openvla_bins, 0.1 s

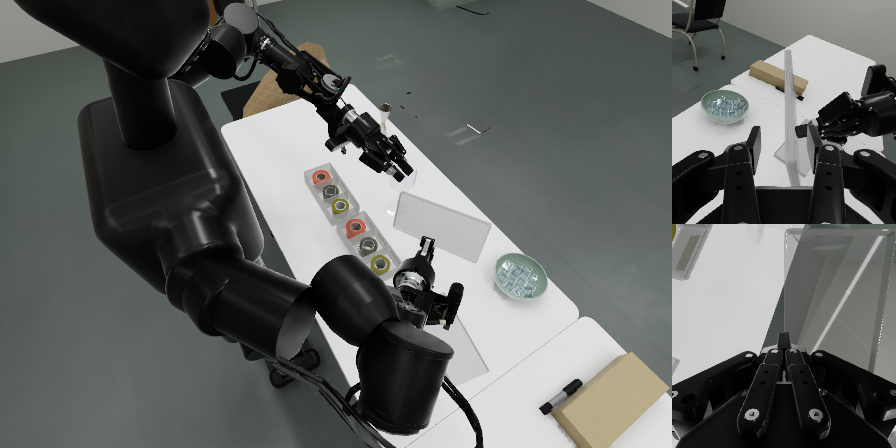R 220 52 775, 45 -42 79, 9 -86 -51, 2. L 156 -117 766, 67 73 -12, -61 45 -65, 41. Camera 846, 0 -57 -82

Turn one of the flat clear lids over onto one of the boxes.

131 121 129 133 132 122 0 128 128 128 128 128 128 117
